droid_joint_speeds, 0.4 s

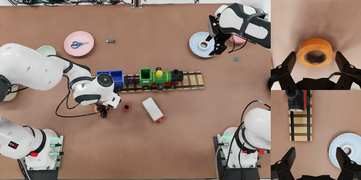R joints -29 -17 41 -137 28 123 -97, 444 -362 241, -1 21 -98, 100 5 0, 84. L joints -27 13 -30 -151 17 146 -5, 185 232 8, -10 25 -96, -93 -37 1, 87. Camera -94 16 1035, 36 1 -93, -1 -100 -1

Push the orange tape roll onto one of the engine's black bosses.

[0.00, 0.00, 0.00, 0.00, 0.00, 0.00, 0.00, 0.04, -0.01, 0.00, 0.00, -0.01, 0.01, 0.01, -0.02, 0.49]
